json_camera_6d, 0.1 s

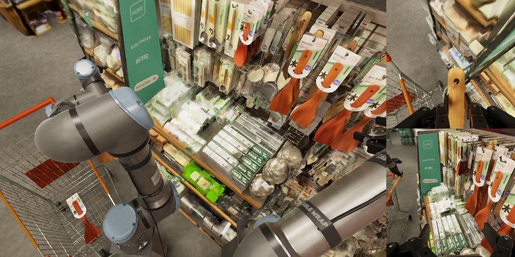R 442 -4 566, -44 -32 84, 86 -42 29, 88. L -463 -153 1102, -21 22 95, 96 -15 25, 27. Camera 1884, 1 -55 -84
{"right": {"position": [0.442, -0.004, 0.566], "rotation": [-0.263, -0.849, -0.458, 0.857, -0.423, 0.293], "gripper": 0.088}, "left": {"position": [-0.463, -0.153, 1.102], "rotation": [-0.195, -0.965, 0.174, 0.958, -0.149, 0.247], "gripper": 0.027}}

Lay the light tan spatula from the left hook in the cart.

{"right": {"position": [0.442, -0.004, 0.566], "rotation": [-0.263, -0.849, -0.458, 0.857, -0.424, 0.293], "gripper": 0.088}, "left": {"position": [-0.555, -0.056, 1.105], "rotation": [-0.350, -0.898, 0.268, 0.915, -0.267, 0.302], "gripper": 0.000}}
